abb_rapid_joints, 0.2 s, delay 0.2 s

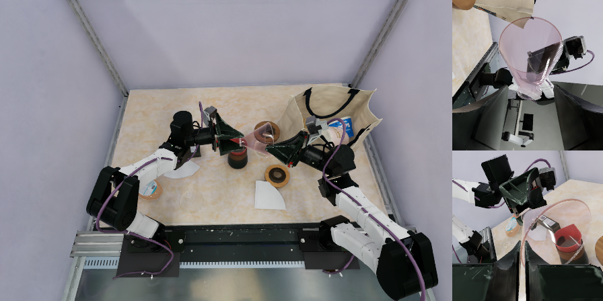R joints 16 51 23 43 -47 35, 231 -96 277, 44 88 17, 84 -33 -43, 4. L joints -26 85 48 29 53 -87, 274 2 257, 19 -98 -8, 8 -7 99, 58. Camera -172 16 942, 51 4 -86, 0 -100 -4
T_ROB_R: MoveAbsJ [16.4,50.9,22.9,42.8,-46.6,35.3], vmax, fine, tool0;
T_ROB_R: g_MoveTo 3.9;
T_ROB_L: MoveAbsJ [-25.8,85.4,48.2,29.3,53.1,-86.8], vmax, fine, tool0;
T_ROB_L: g_MoveTo 58.5;

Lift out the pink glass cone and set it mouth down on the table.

T_ROB_R: g_MoveTo 0.0;
T_ROB_L: MoveAbsJ [-25.8,85.4,48.2,29.3,53.0,-86.8], vmax, fine, tool0;
T_ROB_L: g_MoveTo 49.6;
